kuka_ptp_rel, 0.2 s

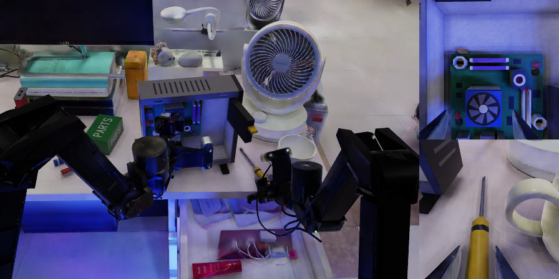R joints 12 121 43 53 -14 -5, 453 -151 9, 78 44 -44, 49 -87 -1, 31. L joints -41 112 46 69 -33 93, 433 67 168, 99 -11 1, 1 -1 -100, 62. Camera -246 -40 699, 77 4 -64, 9 -99 5

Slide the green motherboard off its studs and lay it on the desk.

R: PTP_REL {A1 -0.63, A2 -5.29, A3 -3.58, A4 -2.24, A5 -0.82, A6 -0.38}
R: GRIP(34.3)
L: PTP_REL {A1 2.17, A2 1.41, A3 2.70, A4 -1.53, A5 2.15, A6 -0.07}
L: GRIP(63.2)
